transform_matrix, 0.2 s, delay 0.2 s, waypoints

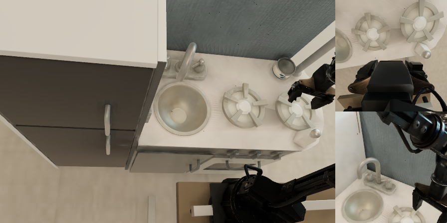R 229 -164 176, -12 6 -99, -22 -97 -3, 56. Camera -18 270 701, 35 -19 -92, -2 -98 19
matrix: 0.968 -0.224 -0.116 0.229 -0.219 -0.974 0.057 -0.164 -0.126 -0.030 -0.992 0.176; gripper: 0.056

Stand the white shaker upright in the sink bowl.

matrix: 0.950 -0.305 -0.060 0.219 -0.304 -0.952 0.029 -0.194 -0.066 -0.010 -0.998 0.156
